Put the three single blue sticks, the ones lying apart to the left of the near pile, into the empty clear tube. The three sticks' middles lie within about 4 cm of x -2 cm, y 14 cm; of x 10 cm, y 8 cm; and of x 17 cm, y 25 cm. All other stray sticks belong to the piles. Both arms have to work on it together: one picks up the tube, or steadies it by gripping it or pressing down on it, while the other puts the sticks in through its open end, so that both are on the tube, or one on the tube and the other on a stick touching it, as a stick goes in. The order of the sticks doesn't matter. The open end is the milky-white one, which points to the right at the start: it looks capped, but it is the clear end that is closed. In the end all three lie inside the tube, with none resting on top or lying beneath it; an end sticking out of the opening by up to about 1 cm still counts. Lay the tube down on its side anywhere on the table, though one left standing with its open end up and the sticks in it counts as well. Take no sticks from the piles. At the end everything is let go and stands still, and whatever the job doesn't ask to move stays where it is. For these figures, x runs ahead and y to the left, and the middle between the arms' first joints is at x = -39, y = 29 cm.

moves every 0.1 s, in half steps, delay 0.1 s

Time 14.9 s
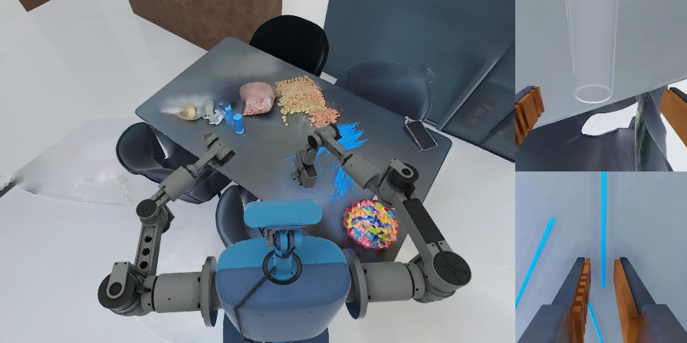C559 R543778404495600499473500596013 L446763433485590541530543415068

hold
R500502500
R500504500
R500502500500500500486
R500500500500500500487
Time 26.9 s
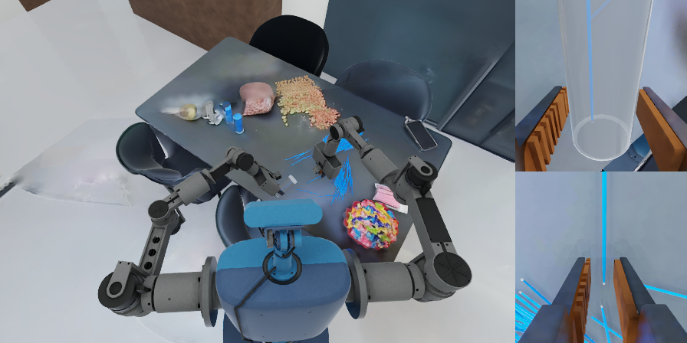C559 R566775412500600500453500588013 L520766389559581494535468412038

R500516500
R500510500
R500504500
R500502500
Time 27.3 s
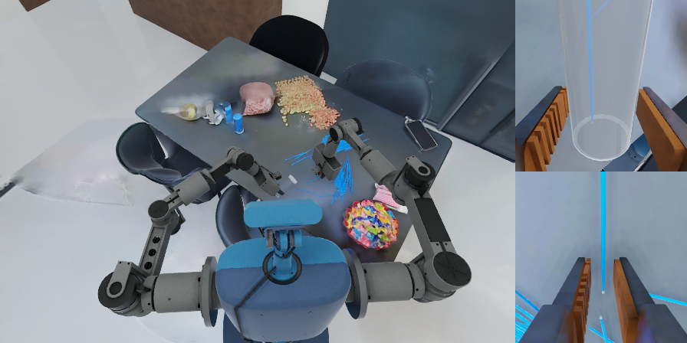C559 R566777412500600500453500588013 L520766389559581494535468412038

R500502500
R500502500
hold
R500502500
R500504500
R500504500
R500504500
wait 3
R500500500
R500500500500500500487
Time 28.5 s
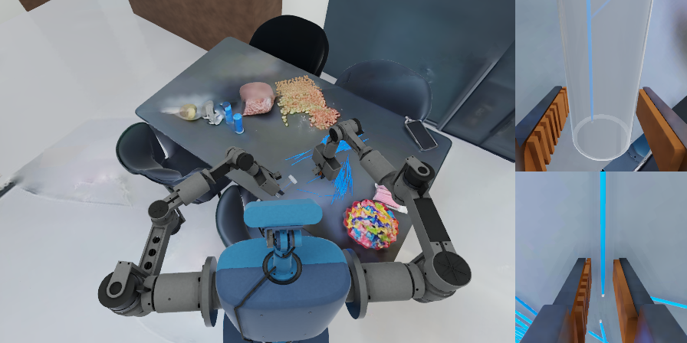C559 R566778412500600500453500588012 L520766389559581494535468412038

R500500500500500500487
hold
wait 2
R500486500
R500470500
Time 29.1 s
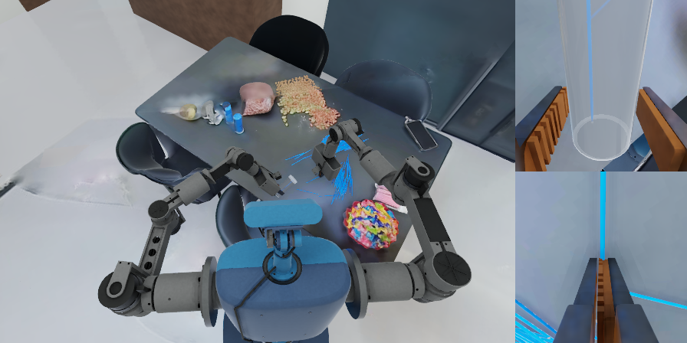C559 R566778413500600500453500588000 L520766389559581494535468412038

R488454495512498495500
R474442491527494487500
R474442493529492483500
R474442493529492483500
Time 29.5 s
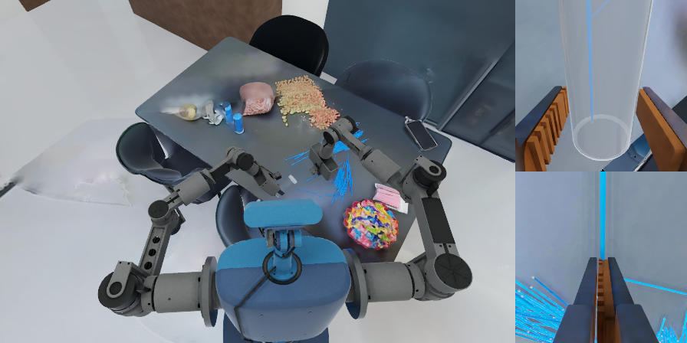C559 R562768410506599512450493586000 L520766389559581494535468412038

R474442491529492483500
R476444493529494483500
R474448493529492483500
R476450493529492483500
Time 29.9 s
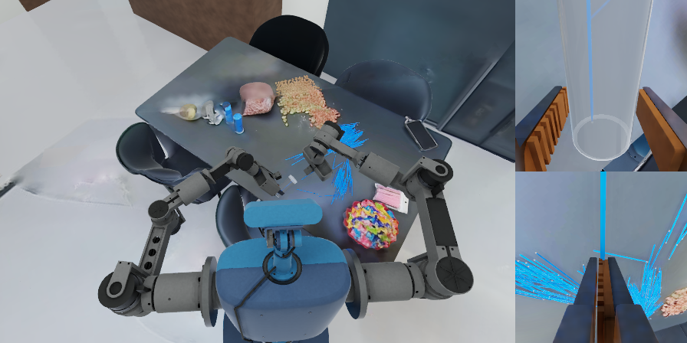C559 R557756409517593534445481581000 L520766389559581494535468412038

R476452493529492483500
R476454493529492483500
R478456493529492483500
R478458493529494483500
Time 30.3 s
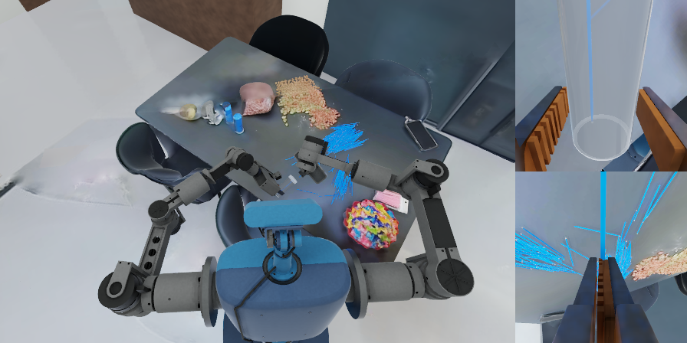C559 R553746407526580554438472573000 L520766389559581494535468412038

R486476495516496491500
R496496500
hold
R500502502
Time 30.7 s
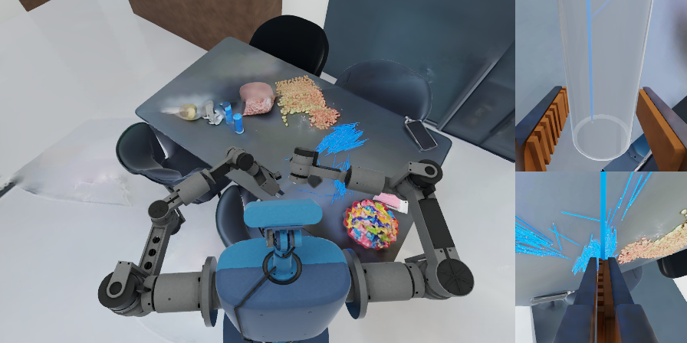C559 R550742406529573563434468568000 L520766389559581494535468412038

R500500500
R500500500
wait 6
R479522489
R438560465
R428564456
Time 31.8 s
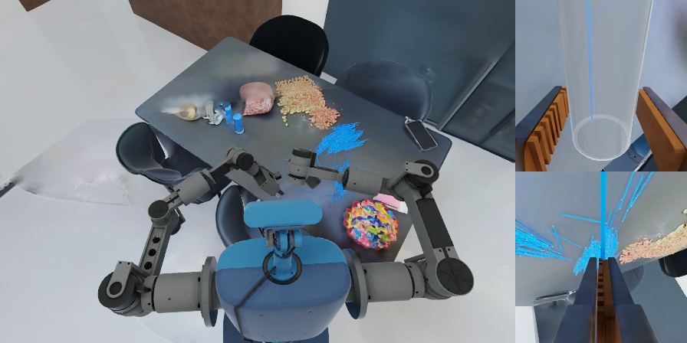C559 R547745405530572563434468568000 L520766389559581494535468412038

R461532472
R492506494
hold
hold
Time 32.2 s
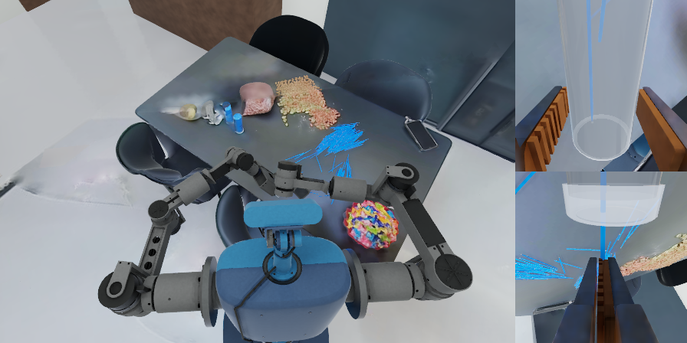C559 R539752400529573562433468568000 L520766389559581494535468412038

hold
R498510506502500498500
R495520512
R494518506
R494512502
R494508500
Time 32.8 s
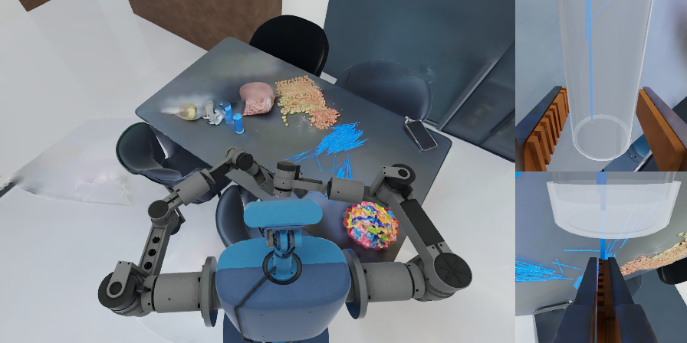C559 R539754402530571563434468568000 L520766389559581494535468412038

R494504498
R496502498
hold
R500500500500500500526
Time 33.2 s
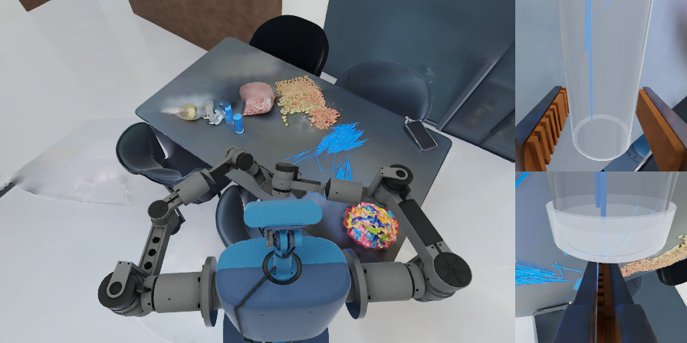C559 R539755402530572563434468568000 L520766389559581494535468412038

R500500500500500500526
R500500500500500500507
hold
hold
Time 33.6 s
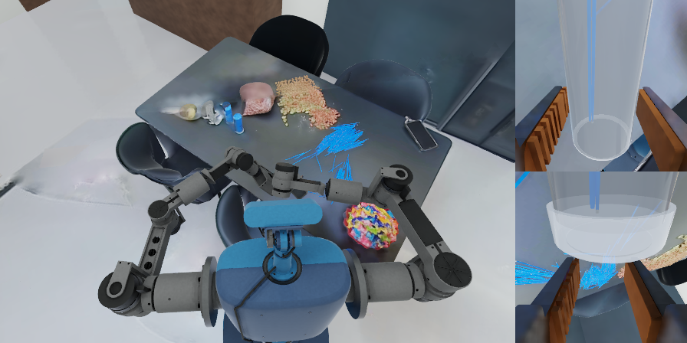C559 R539755402530572563434468568025 L520766389559581494535468412038

hold
R529470517
R556440535
R568430543
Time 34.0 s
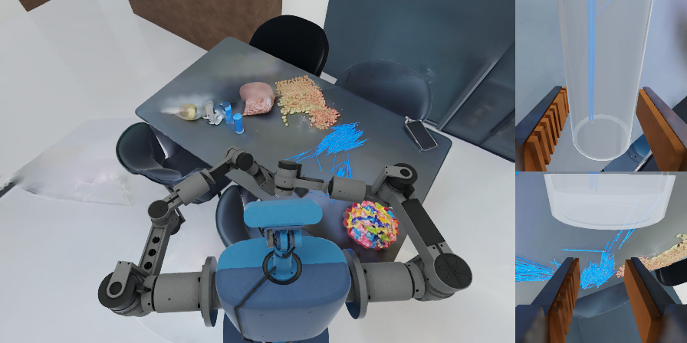C559 R542751404529572563433468567025 L520766389559581494535468412038

R568428543
R539460524
R510490506
hold
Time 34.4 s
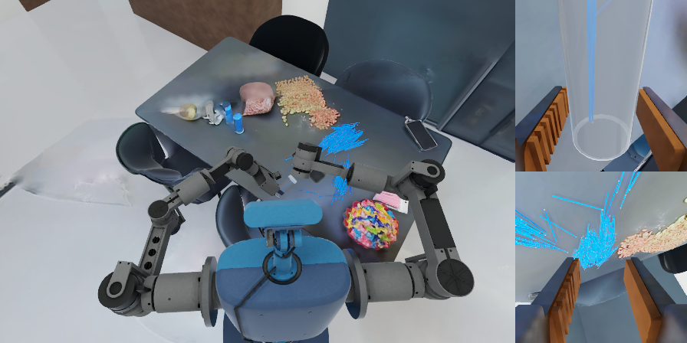C559 R553740411531571563434468568025 L520766389559581494535468412038

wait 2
R504510498498504504500
R513540487487516517500
R521572471474532531500
R526592457466548540500
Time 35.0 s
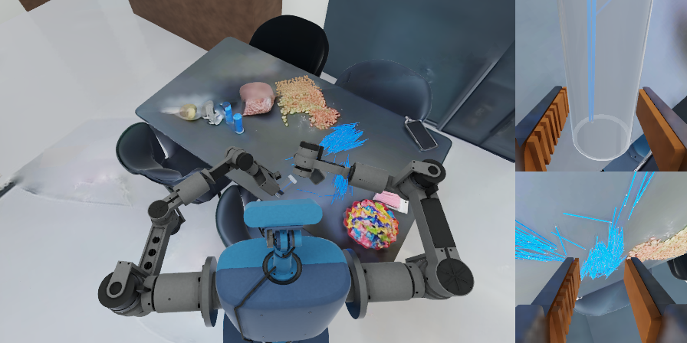C559 R554746408528578555443467575025 L520766389559581494535468412038

R523596447462558546500
R517588443460564546500
R509574444462566542500
R502556452466562536500
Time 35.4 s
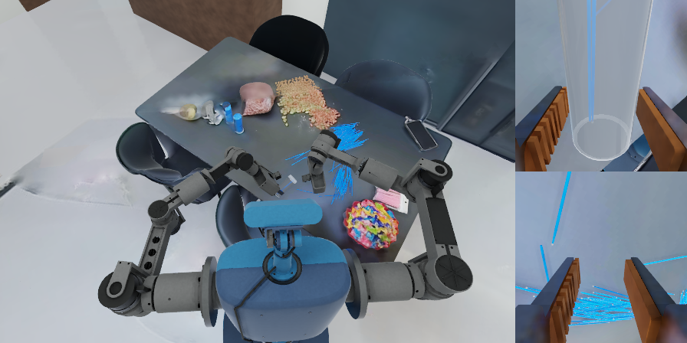C559 R558766397514597519494481598025 L520766389559581494535468412038

R500536466473550527500
R499518482483530515500
R498506494494510506500
hold
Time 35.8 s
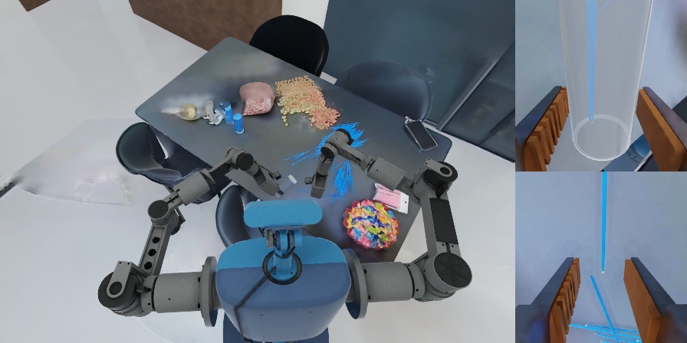C559 R557772390501600500526499597025 L520766389559581494535468412038

hold
hold
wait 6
R500506500500500500487
R500514502500500500487
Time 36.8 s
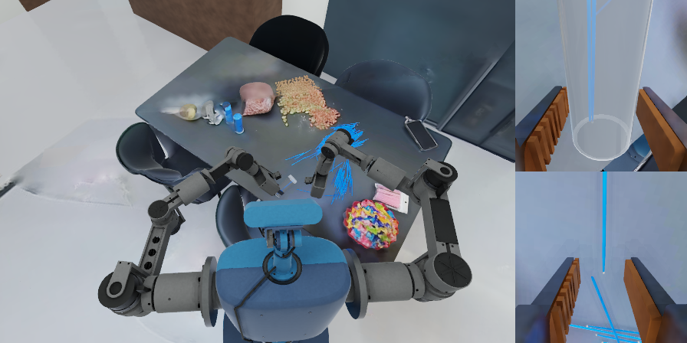C559 R557773390500600500526500597021 L520766389559581494535468412038

R500516502
R500514500
R500514500
R500516500
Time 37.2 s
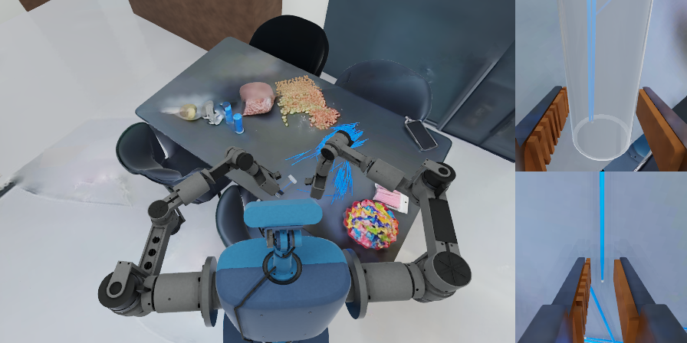C559 R558776391500600500527500596013 L520766389559581494535468412038

R500512500
R500506500
hold
R500502500
